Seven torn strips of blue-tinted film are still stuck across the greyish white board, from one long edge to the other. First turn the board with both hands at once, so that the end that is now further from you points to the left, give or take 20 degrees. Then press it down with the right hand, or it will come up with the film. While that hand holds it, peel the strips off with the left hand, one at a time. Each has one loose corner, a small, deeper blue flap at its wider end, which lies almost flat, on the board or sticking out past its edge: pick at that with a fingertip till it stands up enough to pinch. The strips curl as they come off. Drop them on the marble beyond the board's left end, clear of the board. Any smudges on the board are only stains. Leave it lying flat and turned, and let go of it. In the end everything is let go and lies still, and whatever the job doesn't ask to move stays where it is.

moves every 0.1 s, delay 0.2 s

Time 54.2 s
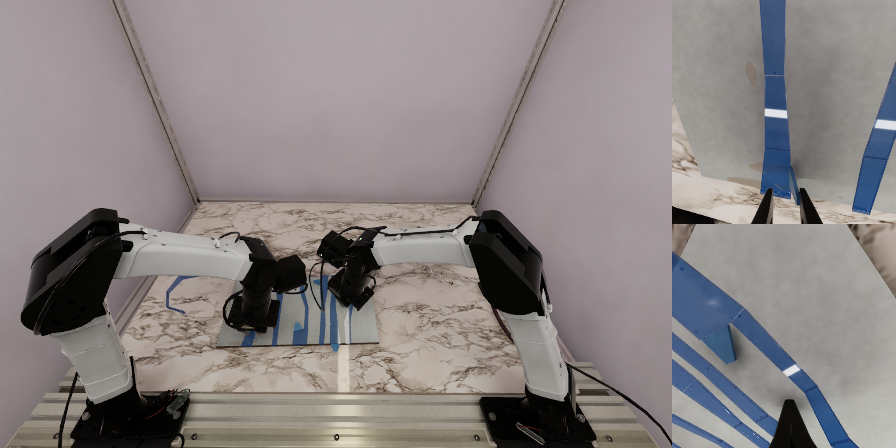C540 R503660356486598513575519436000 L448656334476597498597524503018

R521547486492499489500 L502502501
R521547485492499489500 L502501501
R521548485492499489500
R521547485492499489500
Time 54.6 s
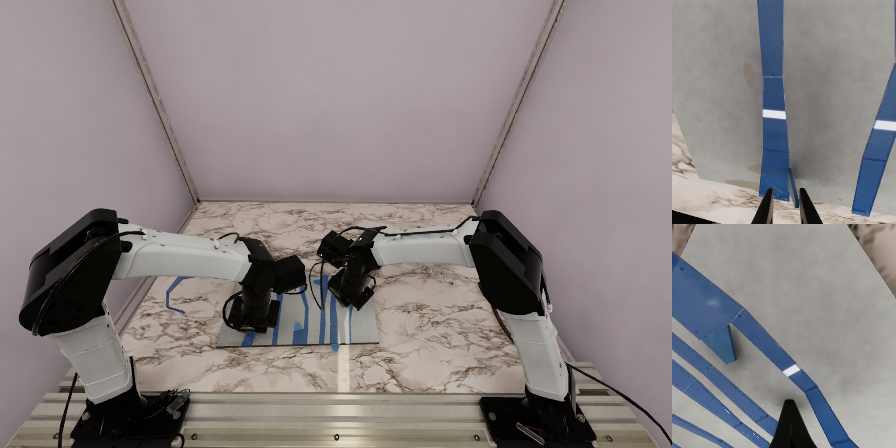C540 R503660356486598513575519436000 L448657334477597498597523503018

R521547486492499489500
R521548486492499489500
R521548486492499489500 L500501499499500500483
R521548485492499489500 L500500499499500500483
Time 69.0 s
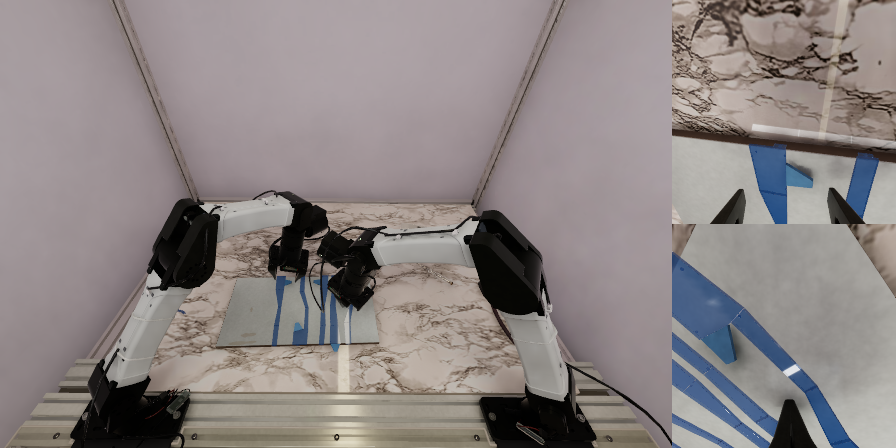C540 R503660356486598513575519436000 L461656374478597497597523503055

R521547486492500489500 L500506501
R521548486492499489500 L500504501
R521548485492499489500 L500503501
R521548485492499489500 L499502500
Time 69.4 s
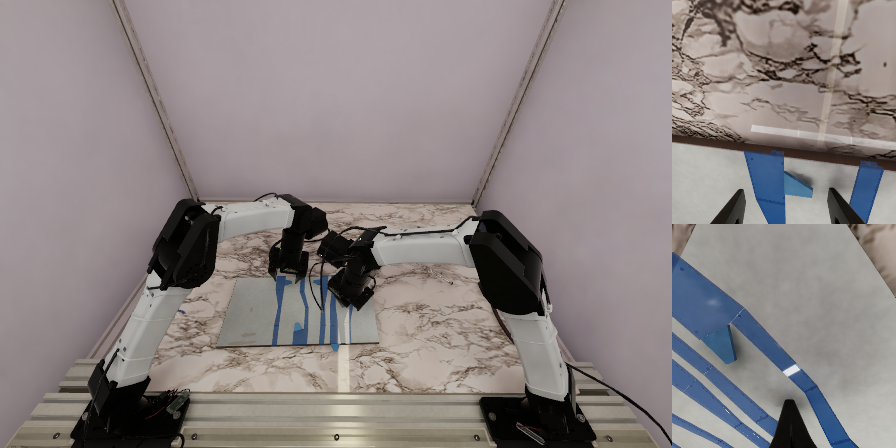C540 R503660356486598513575519436000 L461658375478597497597522503055

R521547486492499489500 L499502500
R521548486492499489500 L499502500
R521547486492499489500
R521547485492499489500
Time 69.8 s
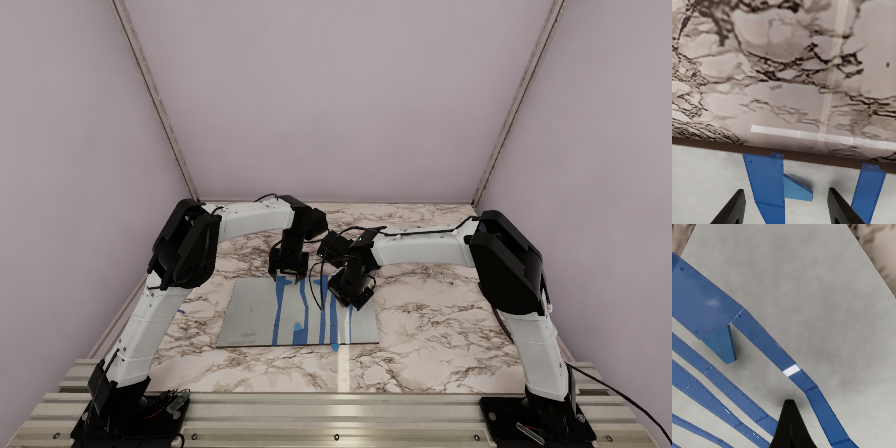C540 R503660356486598513575519436000 L461659374478597497597522503055

R521548485492500489500 L500501501500500500488
R521548485492500489500 L500503500500500500488
R521548486492499489500 L499504500500500500476
R521547486492499489500 L499505499500500500483
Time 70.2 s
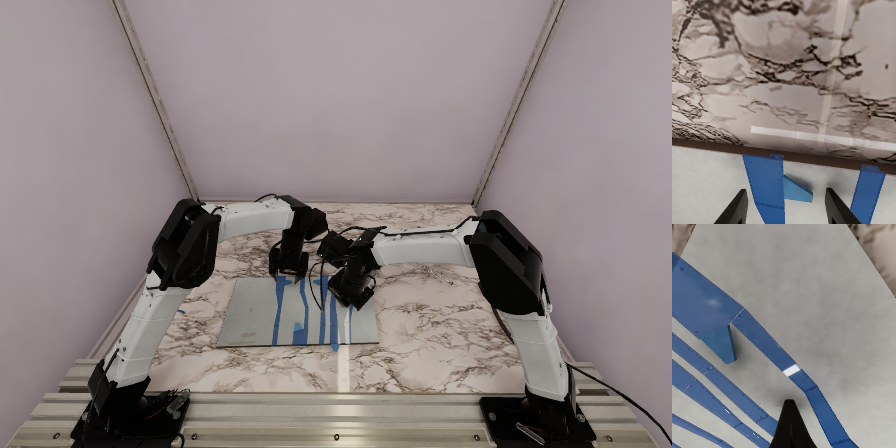C540 R503660356486598513575519436000 L461659375478598498597522503048

R521548486492499489500 L499503499500500500490
R521548485492499489500 L498502498
R521547485492499489500 L498494498
R521547486492500489500 L498487498
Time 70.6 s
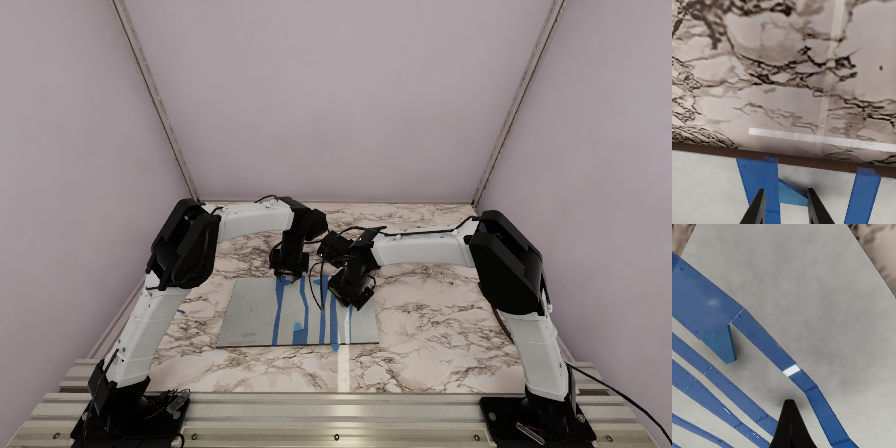C540 R503660356486598513575519436000 L461660375479598499598521503028

R521547486492500489500 L498487498499500502493
R521548486492499489500 L498487498499500502493
R521548486492499489500 L497489498498499502495
R521548486492499489500 L496491498
R521548485492499489500 L496492498
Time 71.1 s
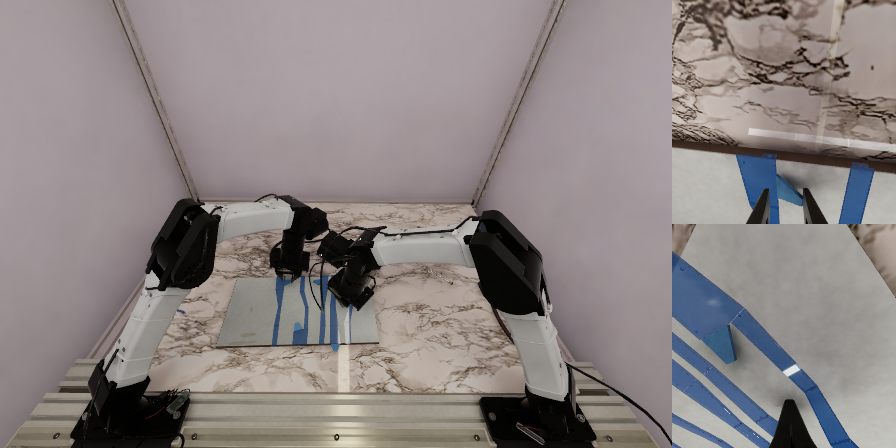C540 R503660356486598513575519436000 L462658375479598499598521503022

R521548485492499489500 L498495498
R521548485492499489500 L499500499499500501494
R521548486492500489500 L499504500500500500493
R521548486492500489500 L499505500500500500495
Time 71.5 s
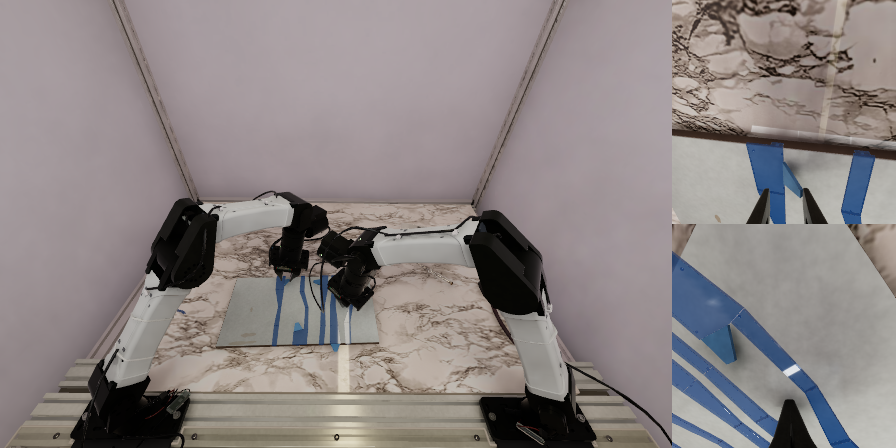C540 R503660356486598513575519436000 L461656374478598498597522503021

R521548486492499489500 L499506500
R521548486492499489500 L499506500
R521547486492499489500 L499506500
R521547485492499489500 L499506500
R521547485492499489500 L499506500
R521548485492499489500 L499506500
R521548486492500489500 L499506500
R521548486492500489500 L499506500
R521547485492499489500 L499505500
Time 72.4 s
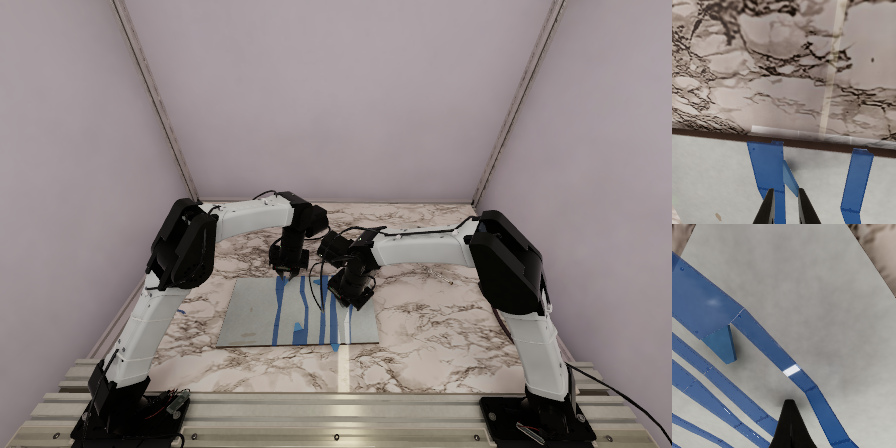C540 R503660356486598513575519436000 L461656374478598498598522503016

R521548485492499489500 L498505499
R521548486492499489500 L497503499
R521548486492499489500 L497503499
R521548486492499489500 L496501499
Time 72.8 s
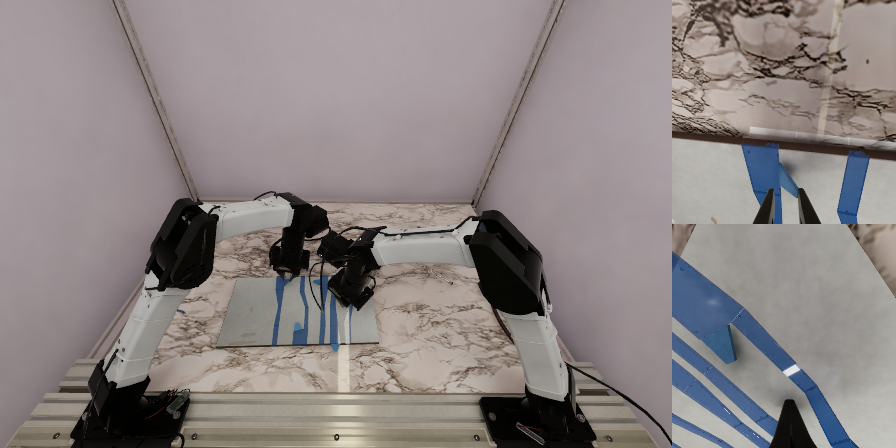C540 R503660356486598513575519436000 L462657374479598499598521503016

R521547485492499489500 L496501499
R521547485492500489500 L496501499
R521548485492500489500 L496501499
R521547486492499489500 L496501499
R521548486492499489500 L496501499
R521547486492499489500 L496501499
R521547485492499489500 L496501499
R521547486492500489500 L496501499
R521548486492500489500 L496501499
R521548486492499489500 L496501499
R521548486492499489500 L497501499
R521547485492499489500 L497498499
R521547485492499489500 L497496499
R521548485492499489500 L497496499
R521548486492499489500 L497496499
R521547486492500489500 L497496499
R521547486492500489500 L497496499
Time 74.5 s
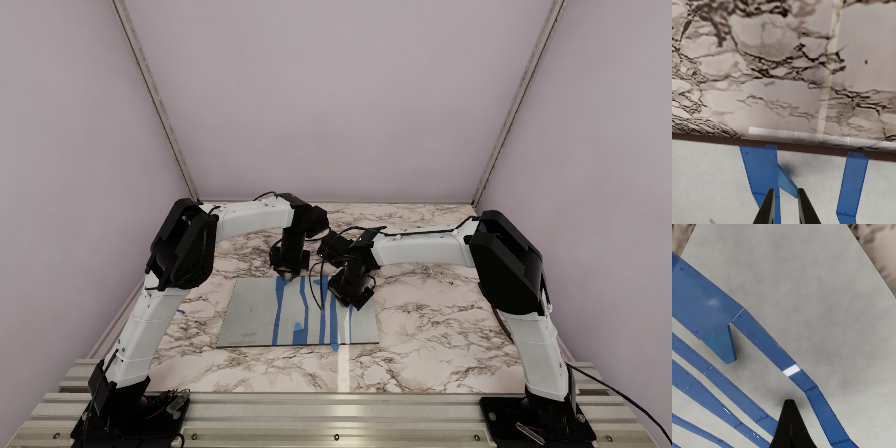C540 R503660356486598513575519436000 L462657374480598499598520503016

R521548485492499489500 L498497499
R521547486492499489500
R521547486492499489500
R521547486492499489500 L502502500
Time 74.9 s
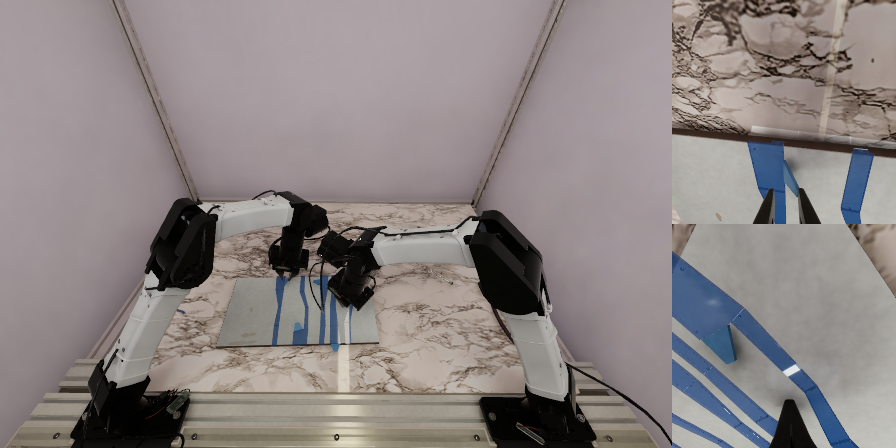C540 R503660356486598513574519436000 L461655374478597498597522503016

R521547485492499489500 L504502500
R521547485492499489500 L504503500
R521547485492500489500 L504503500
R521548486492500489500 L505503500
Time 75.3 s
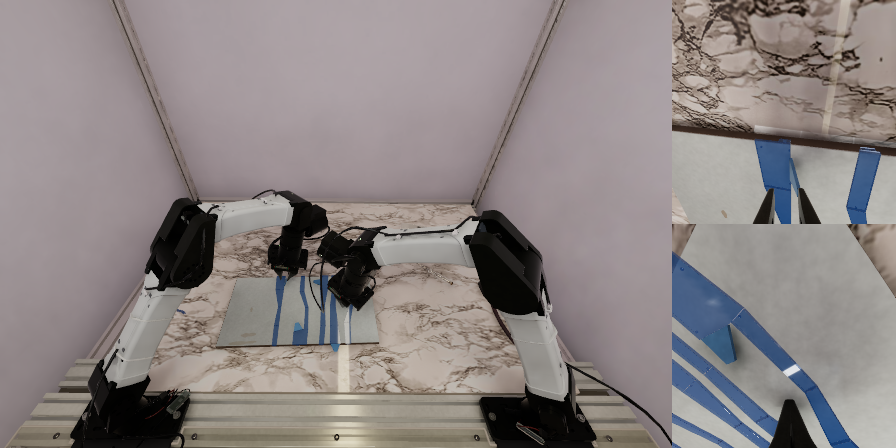C540 R503660356486598513574519436000 L460655374476597498597524503016

R521548486492499489500 L506503500
R521548486492499489500 L506503500
R521548486492499489500 L506503500
R521548485492499489500 L507504500500500497500
R521548485492499489500 L507508500500500496506
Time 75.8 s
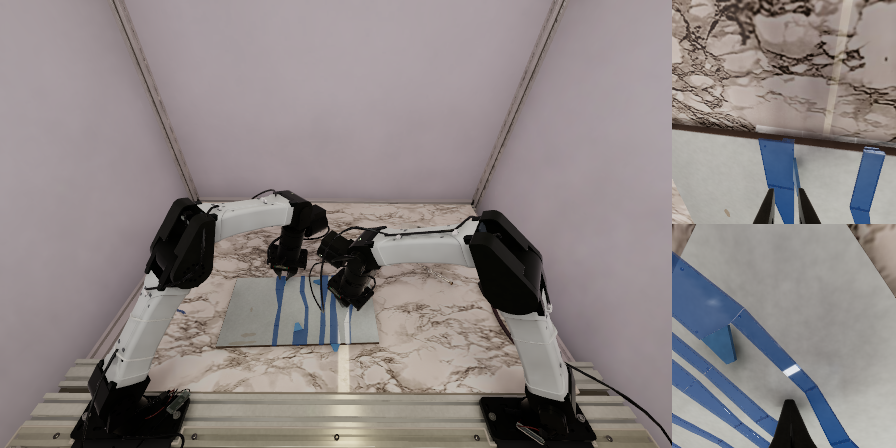C540 R503660356486598513575519436000 L459655374475597498597525502016

R521548485492499489500 L508511501500500496506
R521547486492500489500 L509513501500500495505
R521548486492500489500 L510516501500500494507
R521548486492499489500 L509519501500500494507
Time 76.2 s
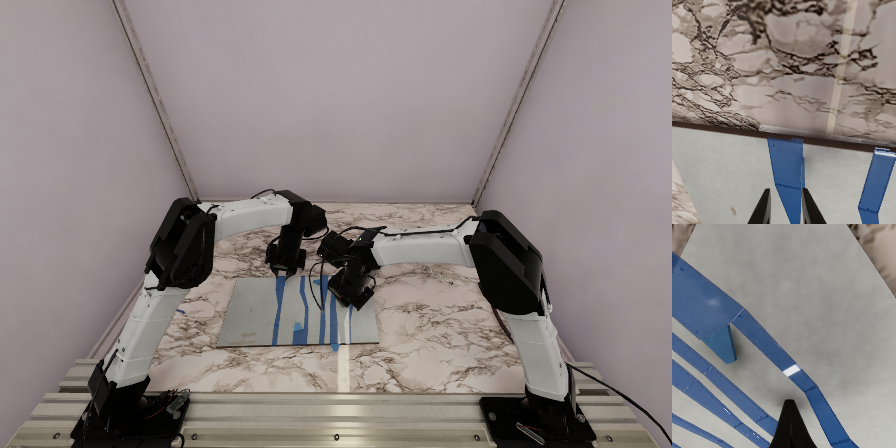C540 R503660356486598513575519436000 L458654374473596498596527502021

R521547486492499489500 L510521501500500494505
R521547486492499489500 L511521501500500494500
R521548485492499489500 L512521501500500494500
R521547485492499489500 L512521501500500494500
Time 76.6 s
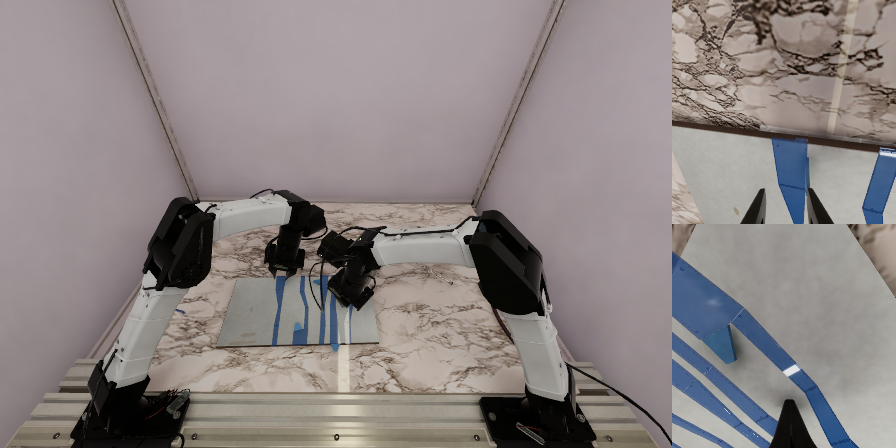C540 R503660356486598513574519436000 L457654374473596498596527502028

R521548485492499489500 L512521501500500494500
R521548486492500489500 L512520501500500494473
R521548486492500489500 L512519501500500494473
R521547486492499489500 L512519501500500494486
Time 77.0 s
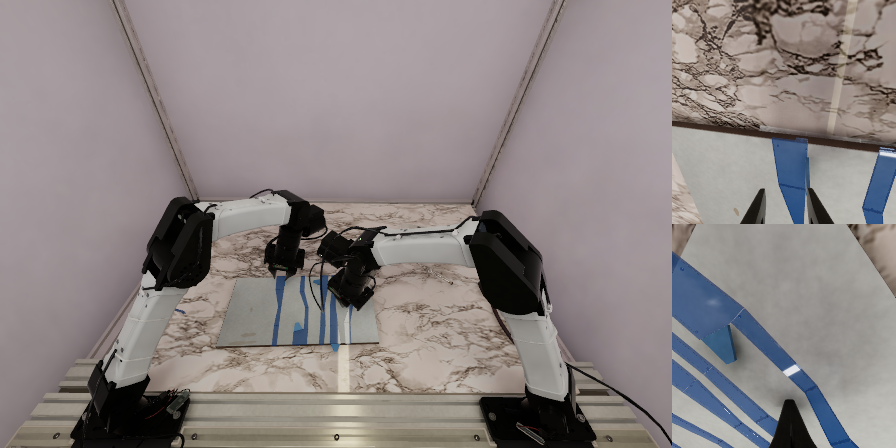C540 R503660356486598513574519436000 L457654374473596499596527502028

R521548486492499489500 L518510505502500492500
R521548485492499489500 L523503507504501490500
R521547485492499489500 L524502507505501490500
R521548485492499489500 L523502507505501490500
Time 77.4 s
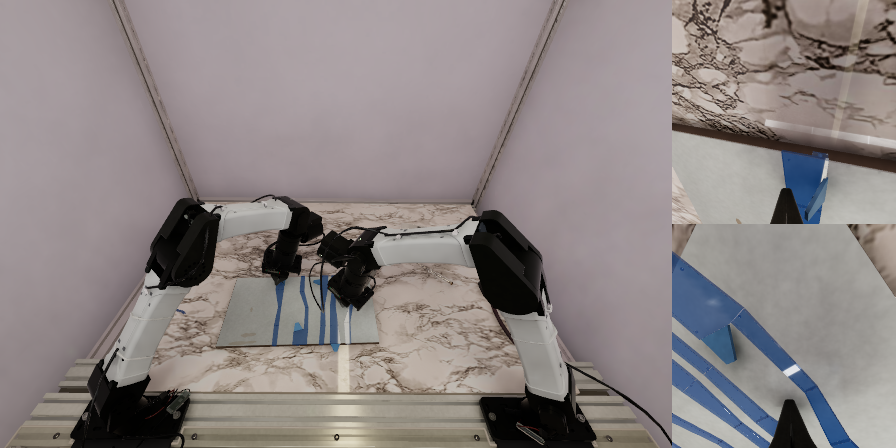C540 R503660356486598513574519436000 L454659372469595494595531502000

R521548486492499489500 L521501507504500490500
R521548486492499489500 L517501505503500492500
R521547485492499489500 L513500504503500494500
R521547485492499489500 L511499503502500495500
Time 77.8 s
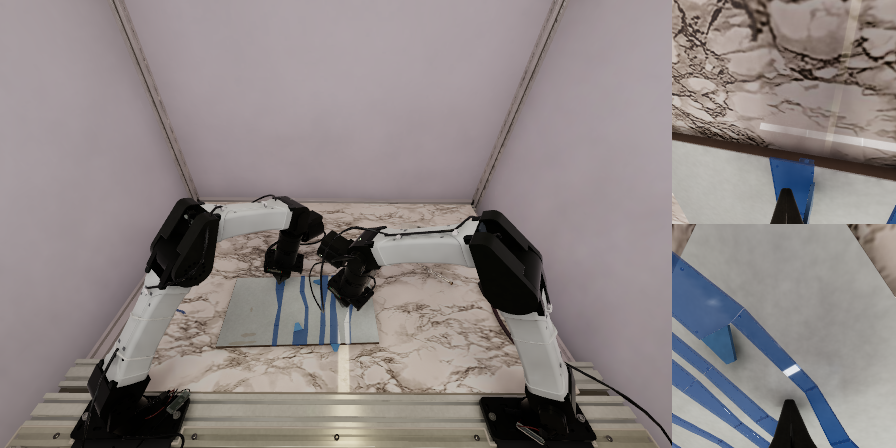C540 R503660356486598513574519436000 L456659374472596496596528503000

R521548485492500489500 L510499502502500496500
R521548486492500489500 L509499502502500496500
R521547486492499489500 L506499501501500497500
R521548486492499489500 L503499501
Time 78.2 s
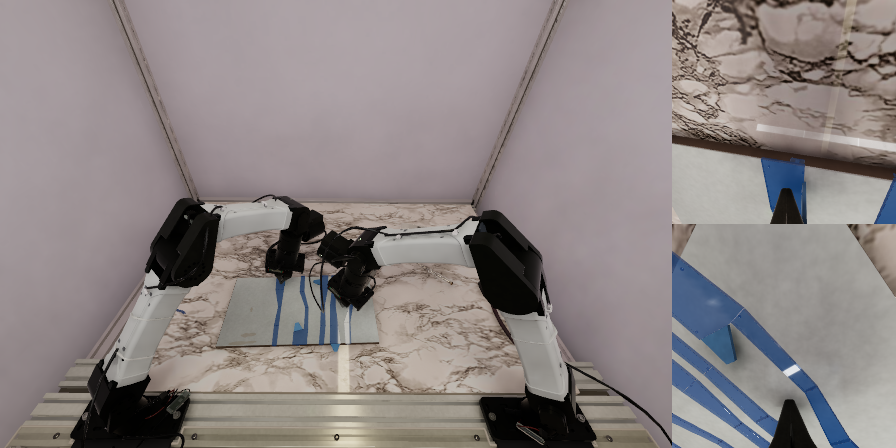C540 R503660356486598513574519436000 L458659374475597497597525503000

R521548486492499489500
R521547485492499489500
R521547485492499489500
R521547485492499489500
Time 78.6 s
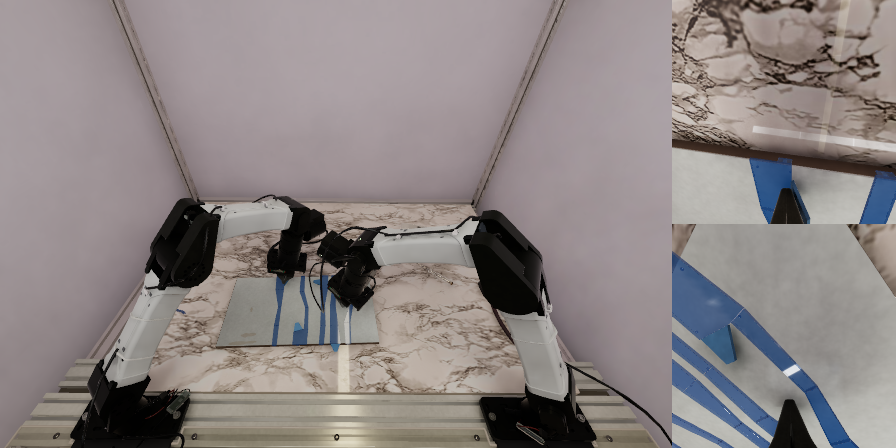C540 R503660356486598513574519436000 L459659375477597498597523503000

R521548486492500489500 L499492500
R521547486492500489500 L499485500
R521548486492499489500 L499480500500500500514
R521547486492499489500 L500476501501500500507
R521548486492499489500 L500477501501500500517
R521547485492499489500 L498480501501500501508
R521548485492499489500 L495483499501500503523
R521548485492499489500 L494484499501500504515
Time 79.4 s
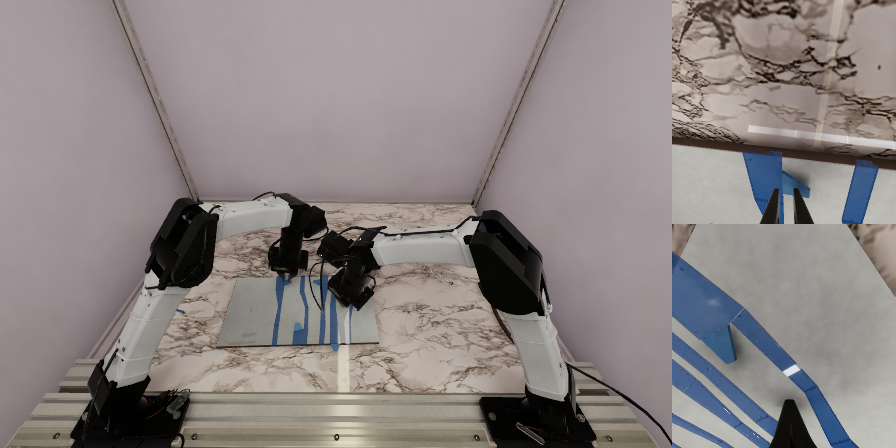C540 R503660356486598513574519436000 L461658375480598498598520503014

R521547486492500489500 L494484499501500504509
R521548486492500489500 L493484500501500504500
R521548486492499489500 L493487499501500503500
R521548485492499489500 L493492499500500503500
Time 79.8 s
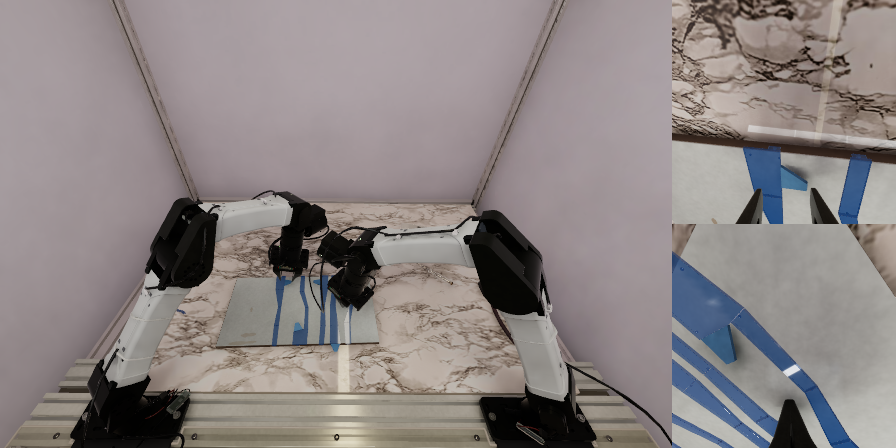C540 R503660356486598513574519436000 L461657375480598498598520503032

R521548486492499489500 L494495500
R521548485492499489500 L496498501
R521548486492499489500 L497500502
R521547486492499489500 L499501502
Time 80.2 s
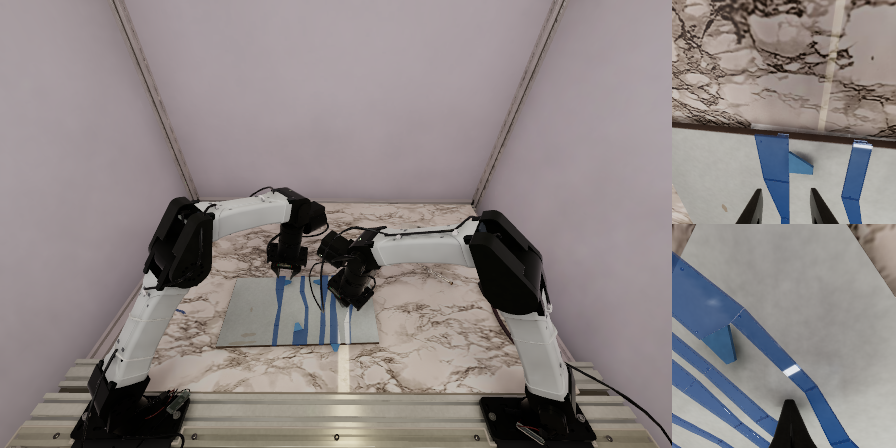C540 R503660356486598513574519436000 L460653374479598497598521503032

R521547486492500489500 L500501502
R521548485492500489500
R521547485492499489500
R521548486492499489500
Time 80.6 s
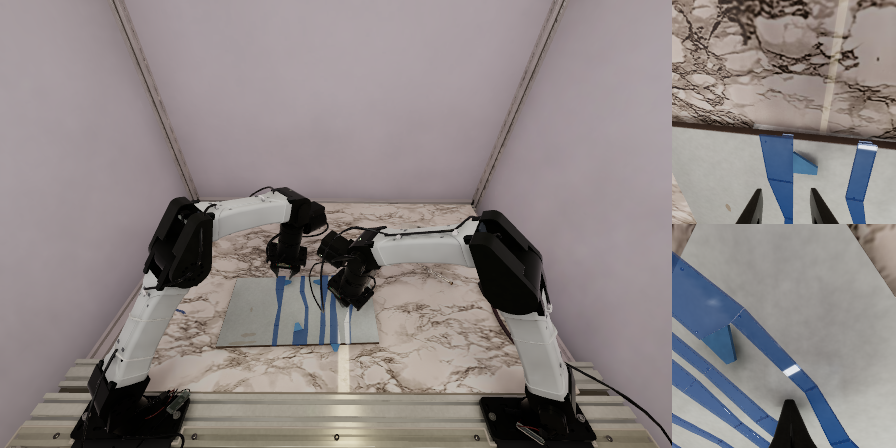C540 R503660356486598513574519436000 L460653374478597497597523503032

R521547486492499489500
R521548486492499489500
R521547485492499489500
R521547485492500489500
R521548485492500489500
R521548486492499489500
R521548486492499489500
R521548486492499489500 L501504500500500500513
R521548485492499489500 L502507500500500500513
R521547486492500489500 L502510499500500500521
R521547486492500489500 L501513498500500500513
R521547486492499489500 L500513497499500501508
